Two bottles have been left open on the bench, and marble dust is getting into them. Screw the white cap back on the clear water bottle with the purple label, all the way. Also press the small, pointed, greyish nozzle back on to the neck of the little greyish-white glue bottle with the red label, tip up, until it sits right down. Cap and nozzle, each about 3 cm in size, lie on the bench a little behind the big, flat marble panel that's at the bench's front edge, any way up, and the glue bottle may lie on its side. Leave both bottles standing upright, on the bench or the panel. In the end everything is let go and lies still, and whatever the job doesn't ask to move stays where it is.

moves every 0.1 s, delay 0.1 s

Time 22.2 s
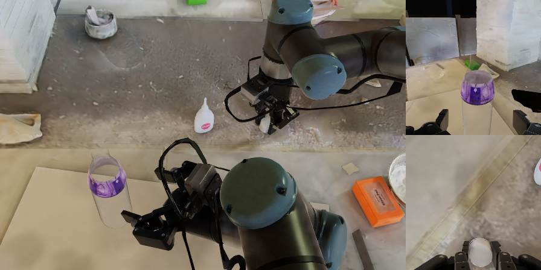C551 R540684406500600500434500575034 L476648337420540545549500587087

R478436463500495500490
R471431450500493500490
R465428440500491500490
R461428432500490500490
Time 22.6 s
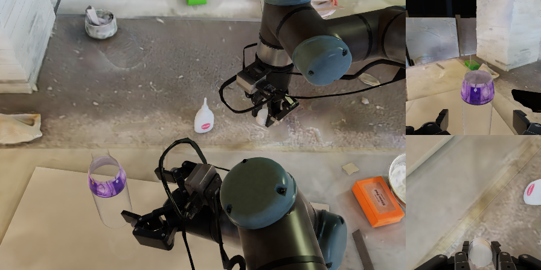C551 R534668397500600500431500572034 L476648337420540545549500587087

R456429430500490500490
R452431429500490500490
R443436433500491500490
R435440437500492500490
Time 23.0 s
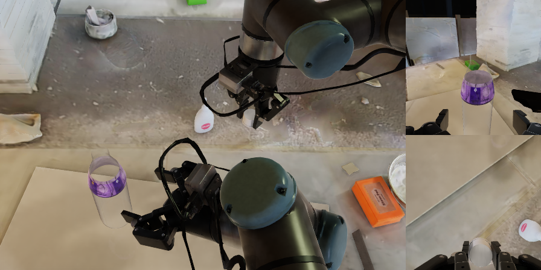C551 R523652380501600500425501566034 L476648337420540545549500587087

R427443442500492501490
R420447445500493501490
R416449447500493501490
R413450448500493500490
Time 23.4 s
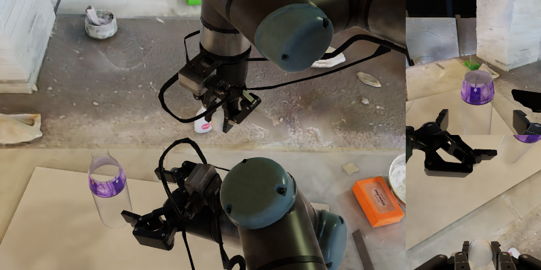C551 R502637366500600500420500560034 L476648337420540545549500587087

R413453449500493500490
R412453449500493500490
R414456450500493500490
R416458451500494500490
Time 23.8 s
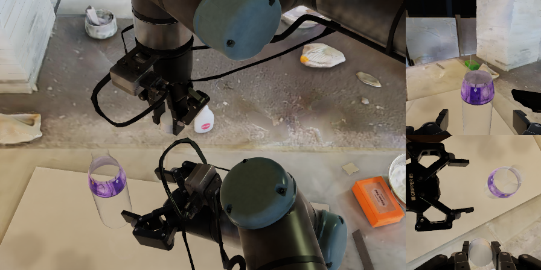C551 R481626355500600500417500555034 L476649337420540545549500587087

R428470458500495500490
R440481464500496500490
R458493475
R474502484
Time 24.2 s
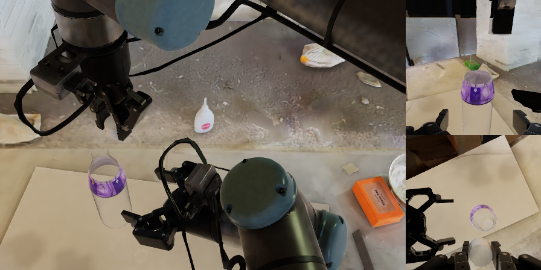C551 R466621347500600500415500552034 L476649337420540545549500587087

R485504491
R493504495
R497502498
R498501499
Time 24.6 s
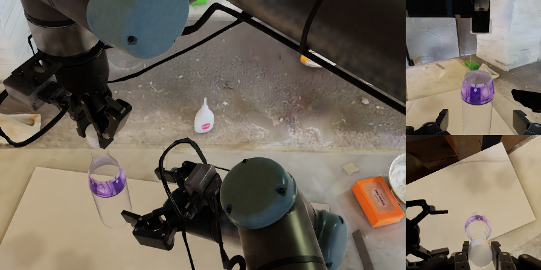C551 R463622344500600500414500552034 L476649337420540545549500587087

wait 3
L498502502
R500500501 L495503503
R500502501 L485509507
R500504500 L476513512
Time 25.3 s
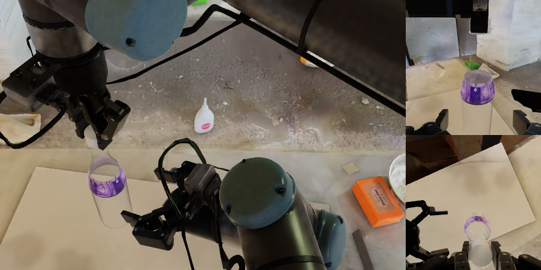C551 R462622344500600500414500552034 L474650338420540545549500587087

R500507500 L467517516
R501510500 L461519520
R501511500 L463518519
R501511500 L466516518
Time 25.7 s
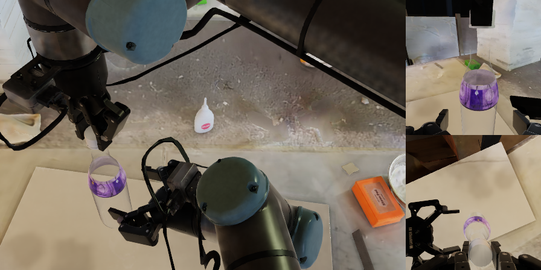C551 R462623345500600500414500552034 L467653342420540545549500587087

R501511500 L472513514
R501510500 L478510512
R501509500 L484507509
R501508500 L488505506
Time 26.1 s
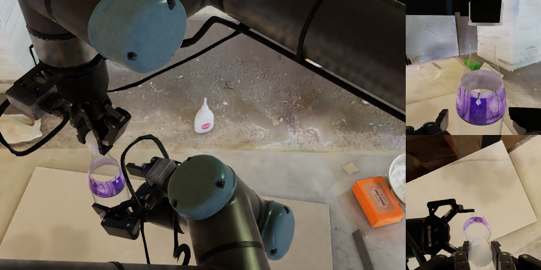C551 R462626345500600500414500552034 L461657345420540545549500587087

R501506500 L493503504500500500460
R501505499 L495501503500500500460
R501503499 L498500502500500500460
R501502499
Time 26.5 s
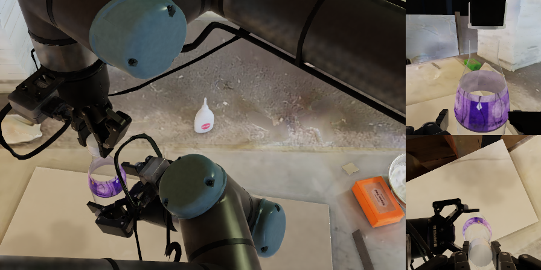C551 R462627345500600500414500552034 L459658346420540545549500587067

L499499501500500500460
L499499501500500500460
L499499500500500500460
L500499500500500500460
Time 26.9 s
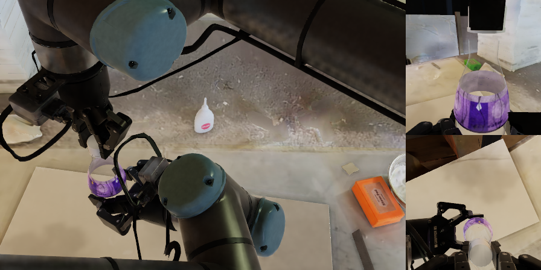C551 R462628344500600500414500552034 L459658346420540544549500587060

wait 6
R499501500
R498502500
R498505500
R498507500
R498509500
R498511500
R499512500
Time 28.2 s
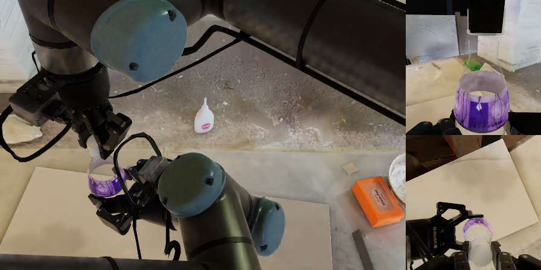C551 R462628344500600500414500552034 L459657346420540544549500587060

R499512500
R499512500
R500510500
R500510500
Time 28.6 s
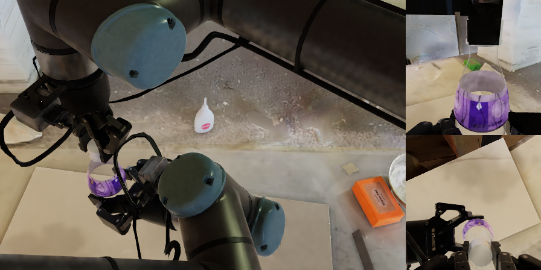C551 R462631344500600500414500552034 L459657346420540544549500587060

R500509500
R500509500
R500508500
R500507501
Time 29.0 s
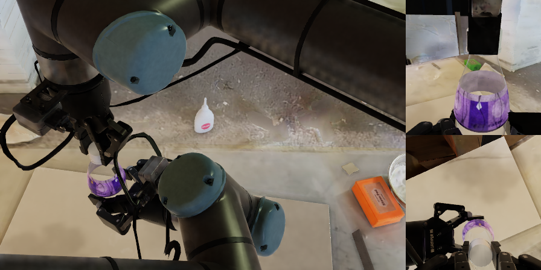C551 R462632344500600500414500552034 L459657346420540545549500587060

R500506500
R500506500
R500506500500515499490
R500507500499531499490
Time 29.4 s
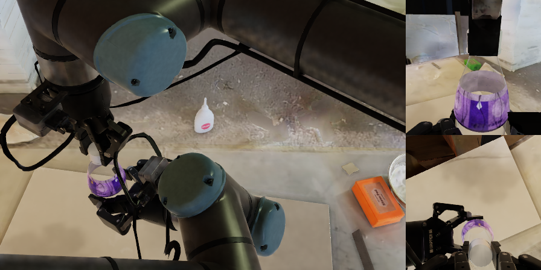C551 R462632344499600500416499555034 L459657346420540544549500587060

R500507500499545499490
R500507500499555499490
R500507501499560499490
R500506501499562500490
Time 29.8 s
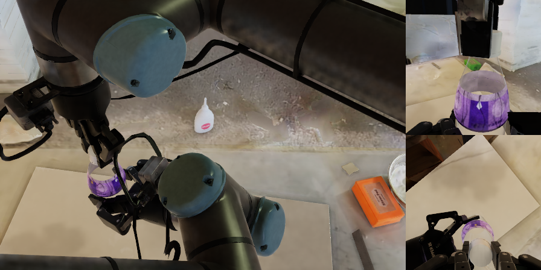C551 R462633344500600500440500580034 L459657346420540544549500587060

R500505501500563500490
R500505501500564500490
R500504501500564500490
R500504501500565500490
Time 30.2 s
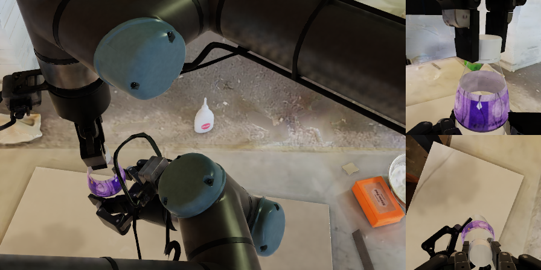C551 R462634345500600500489500599034 L459657346420540545549501587060

R501504501500565500490
R501505501500564500490
R501505501499564500490
R501505501499564500490
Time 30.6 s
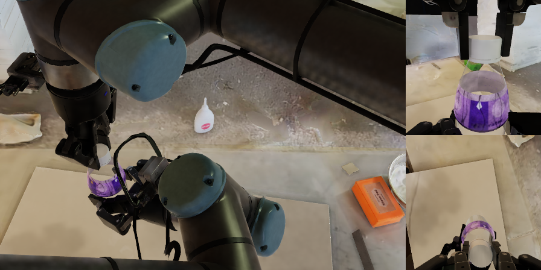C551 R462634345500600501540500592034 L459657346420540545549501587060

R501505501499567500490
R502506501499582500490
R502506501499592500490
R502507501499593500490
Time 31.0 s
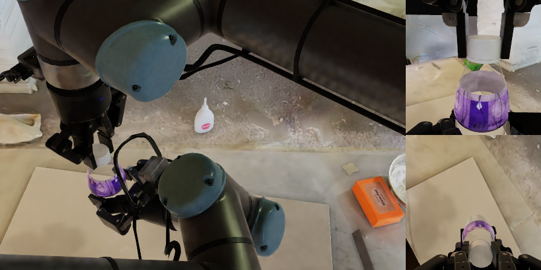C551 R462634345500600501575500566033 L459657346420540545549500587060

R502506500499588500490
R502506500499584500490
R502506500499579499490
R500500500500500500490
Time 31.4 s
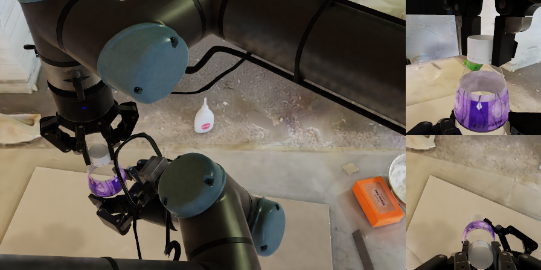C551 R462635345500600501600500503034 L459657346420540545549500587060

R500500500500500500490
R500499501500484500490
R500499501500483500490
R500499501500488500490
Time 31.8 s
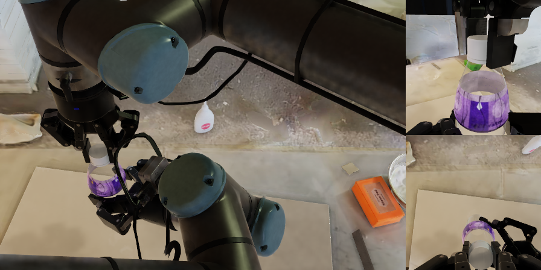C551 R462635345500600500600500506033 L459657346420540545549501587060

R500500501500494500490
hold
hold
hold
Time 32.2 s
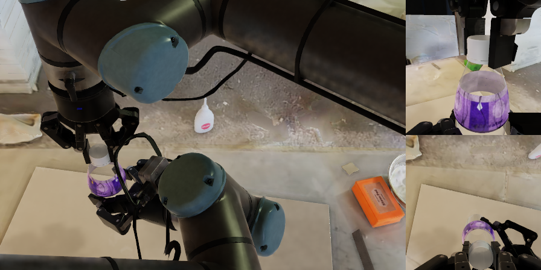C551 R462635345500600500599500510033 L459657346420540545549500587060

hold
R500500501500508500490
R500500501500515500490
R500501501500525500490
R500501501500533500490
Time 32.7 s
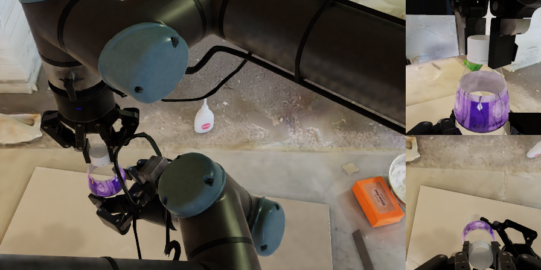C551 R462635345500600500600500503033 L459657346420540545549500587060

R500502500500534500490
R500502500500533500490
R500502500500526500490
R500502500500519500490
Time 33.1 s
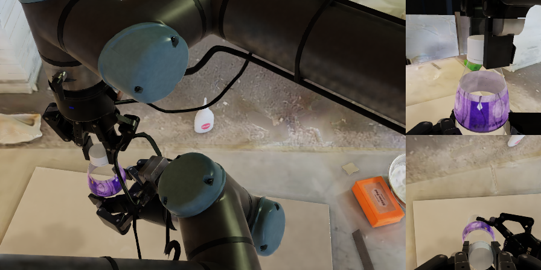C551 R462635346500600500597500476033 L459657346420540545549500587060

R499502499500512500490
R499502499500507500490
R499502499500503500490
R499502499
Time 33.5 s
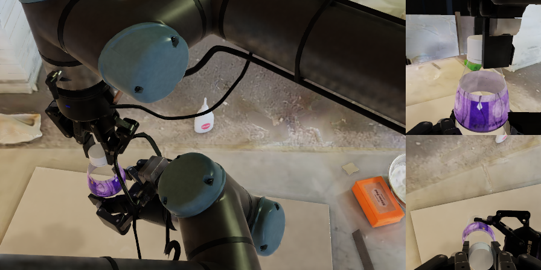C551 R462635346500600501594500466033 L459657346420540544549500587060

R499502499
R499502499
R499502499
R499502499
R500502499500509500490
R500502499500518500490
R500502498499529501490
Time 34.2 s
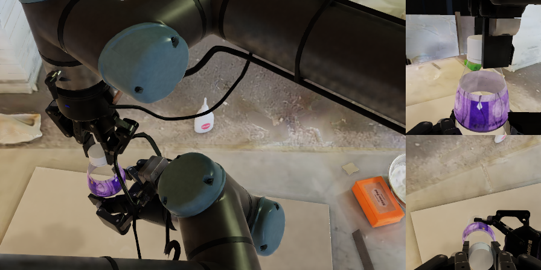C551 R462635346500600501593500463033 L459657346420540544549501587060

R500502498499537501490
R500502498499538501490
R500501497499536501490
R500501498499528500490
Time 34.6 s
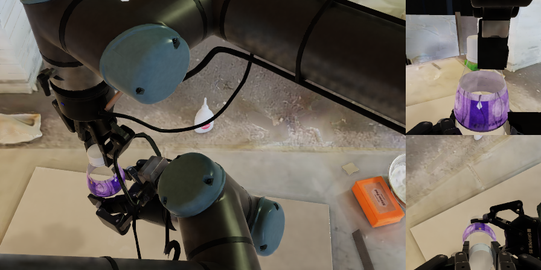C551 R463635346499600501576501435033 L459657346420540544549501587060

R499501498500520500490
R499501498500513500490
R499501498500507500490
R499500498500504500490
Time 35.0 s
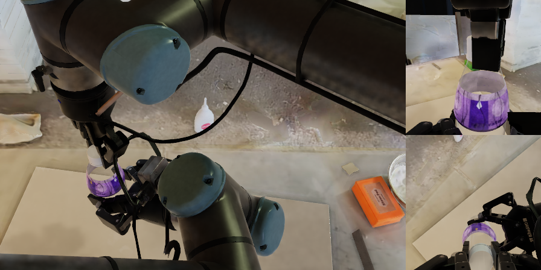C551 R463635346500600501567501426033 L459657346420540544549501587060

R499500498
R499500498
R499500498
R499500498
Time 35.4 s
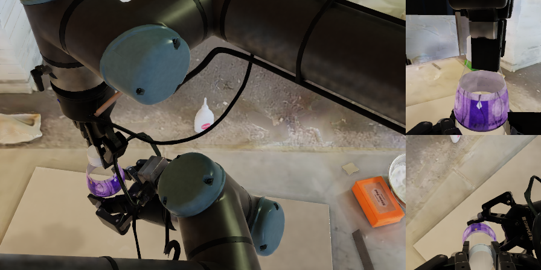C551 R463635346500600501566501425033 L459657346420540544549501587060

R499500498
R499500498500500500523
R499500498500500500523
R499500498500500500523 L501500500500500500527
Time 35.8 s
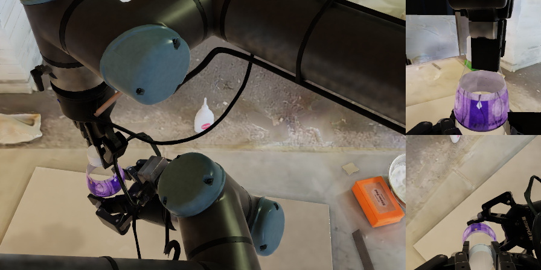C551 R463635346500600501566501425033 L459657346420540544549501587060

R499499498500500500523 L501500500500500500527
R499498498500500500523 L501500500500500500527
R499496499500500500509 L501500500500500500527
R498486500 L502499499500500500523
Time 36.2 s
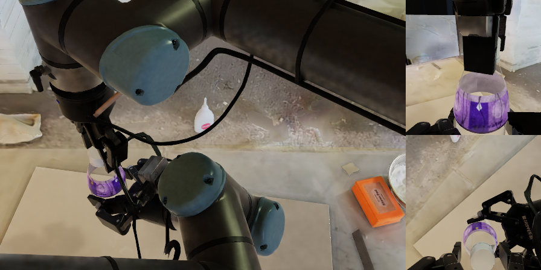C551 R462635346500600501566501425056 L459657346420540544549501587083

R496476501 L504499498500500500508
R489465505 L513494493
R483458508 L522490489
R480461509 L534483482
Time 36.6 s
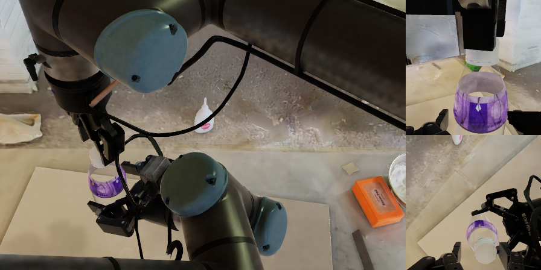C551 R460627347499600501566501425056 L462656345420540544549501587087

R480467510 L543478477
R485478507 L548476475
R490487504 L549475474
R494494502 L541480478
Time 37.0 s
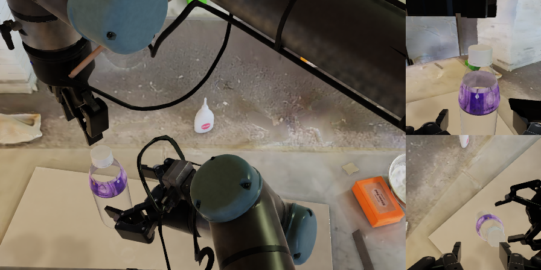C551 R456621349499600501566501425056 L472651339420540544549501587087

R497498500 L532484482
L521490488
L512494493
L506497496
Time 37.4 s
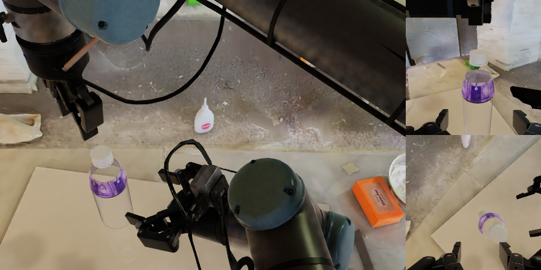C551 R456620349499600501566501425056 L478648336420540544549501587087

R501502499 L503498498
R501502499
hold
hold
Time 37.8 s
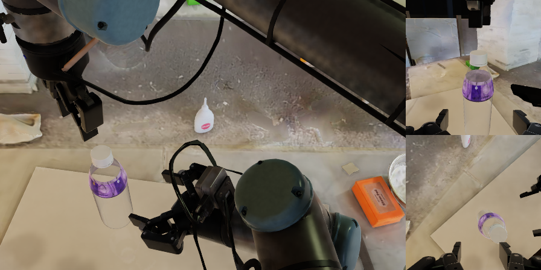C551 R456621349500600501566501425056 L479647335420540544549501587087

hold
R500498500
R500497500
R500498500
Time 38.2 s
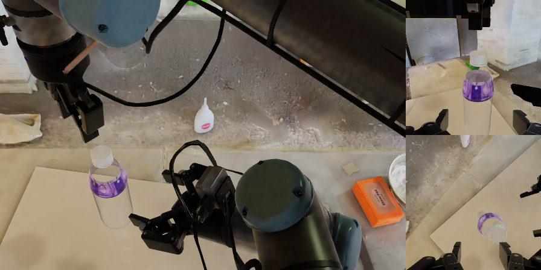C551 R456621349500600501566501425056 L479647335420540544549501587087

hold
hold
hold
hold
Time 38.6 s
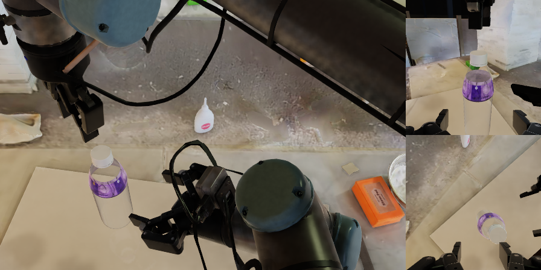C551 R456621349500600501566501425056 L479647335420540544549501587087

hold
hold
hold
hold
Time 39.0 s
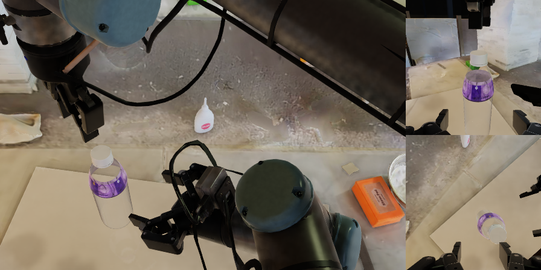C551 R456620349500600501566501425056 L479647335420540544549501587087

hold
hold
hold
hold
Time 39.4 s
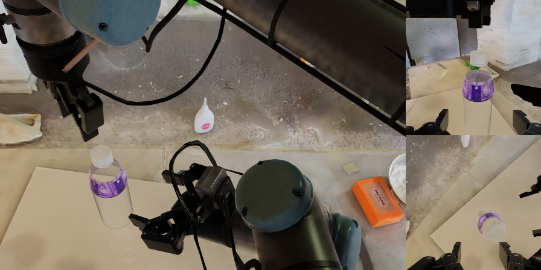C551 R456620349500600501566501425056 L479647335420540544549501587087

done
